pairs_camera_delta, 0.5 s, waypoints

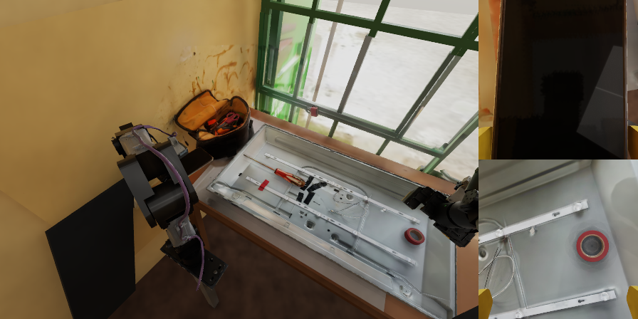R 514 153 602, 24 25 94, 66 66 -35, 92. L -229 45 775, 29 33 90, 74 52 -43, 89. Camera 722, 0 -66 -75

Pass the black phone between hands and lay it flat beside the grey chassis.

R: position x=-50 y=-38 z=-9 rotation rx=-1.0 ry=-2.5 rz=+31.6 grip=+1 | L: position x=+216 y=+22 z=-52 rotation rx=+0.7 ry=+17.8 rz=+16.0 grip=-41
